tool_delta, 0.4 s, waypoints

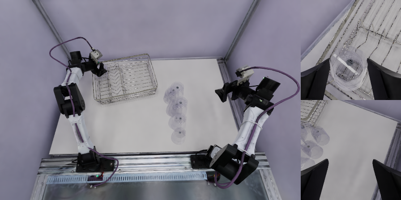R 347 668 463, -43 34 84, 89 0 46, 90. L -342 829 752, 60 46 66, 67 16 -72, 71. Camera 947, -2 86 51, 100 2 0

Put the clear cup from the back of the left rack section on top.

R500499500500500501501 L504502498499502498460
